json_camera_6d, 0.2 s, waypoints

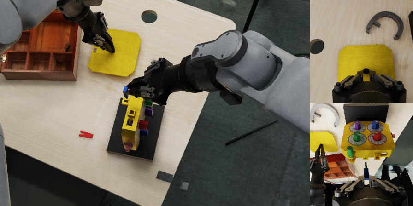R -57 -27 854, -70 14 70, -21 90 -39, 12. L -122 -152 1134, 37 42 83, -17 91 -39, 14. Camera 1015, 0 -39 -92
{"right": {"position": [-0.057, -0.027, 0.854], "rotation": [0.683, 0.421, 0.597, -0.213, 0.897, -0.388], "gripper": 0.012}, "left": {"position": [-0.122, -0.152, 1.134], "rotation": [0.912, 0.001, -0.411, -0.174, 0.906, -0.385], "gripper": 0.014}}

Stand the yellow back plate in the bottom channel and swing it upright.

{"right": {"position": [-0.057, -0.027, 0.854], "rotation": [0.685, 0.417, 0.597, -0.211, 0.898, -0.385], "gripper": 0.000}, "left": {"position": [-0.126, -0.143, 1.091], "rotation": [0.783, 0.321, -0.533, -0.421, 0.904, -0.075], "gripper": 0.000}}
